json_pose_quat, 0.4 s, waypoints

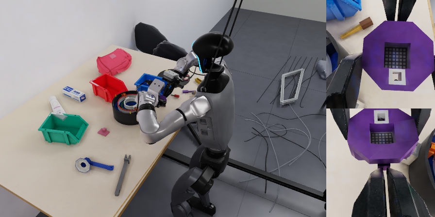R 215 -5 151, 11 78 -62, 99 -4 13, 3. L 214 39 155, 6 -80 -60, -99 0 -11, 52. Camera -285 827 881, 40 -66 -64, -85 -52 0
{"right": {"position": [0.215, -0.005, 0.151], "rotation": [0.259, -0.629, -0.643, -0.352], "gripper": 0.003}, "left": {"position": [0.214, 0.039, 0.155], "rotation": [0.280, 0.614, -0.651, 0.349], "gripper": 0.052}}

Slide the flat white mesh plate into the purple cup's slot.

{"right": {"position": [0.213, -0.013, 0.155], "rotation": [0.265, -0.627, -0.643, -0.350], "gripper": 0.002}, "left": {"position": [0.214, 0.038, 0.155], "rotation": [0.284, 0.610, -0.651, 0.350], "gripper": 0.011}}
